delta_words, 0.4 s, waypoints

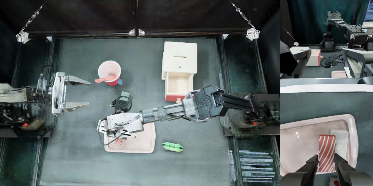R -97 965 146, 2 100 1, -98 2 19, 26. L -194 753 255, 100 -6 -1, -1 0 -100, 64. Camera 1031, -1 95 32, 100 1 0

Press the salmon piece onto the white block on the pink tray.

R left 20 up 7 away 2 cw 4 tipleft 1 close 26 L right 0
